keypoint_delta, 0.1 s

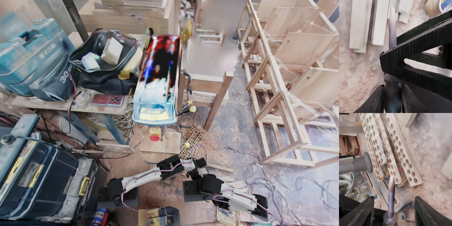R 250 1250 207, -33 53 78, 19 85 -50, 42. L 206 1246 205, 30 87 -40, 26 -47 -84, 17. Camera 1403, 0 83 55, 100 0 0

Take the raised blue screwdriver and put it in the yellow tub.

R492500508501489506498499504 L503496500498508515507492486
